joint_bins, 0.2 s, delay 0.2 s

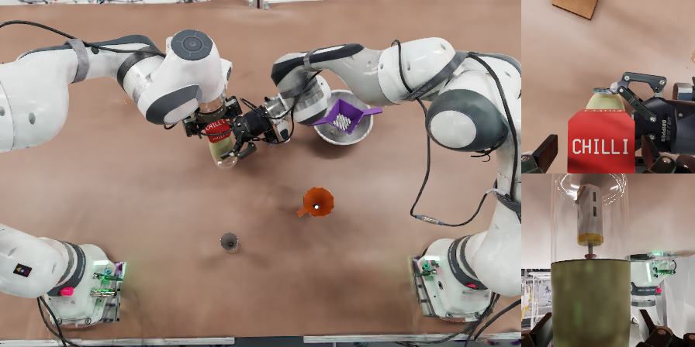R joints 28 45 22 -101 91 126 34, 331 140 141, -39 89 -22, -92 -40 0, 85. L joints -22 0 -30 -130 4 131 -79, 338 127 225, 5 2 -100, 43 -90 1, 85. Camera -82 9 1055, 33 0 -94, -1 -100 -1

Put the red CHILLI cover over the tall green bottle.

128 128 128 128 128 128 128 255 128 128 128 128 128 129 128 253
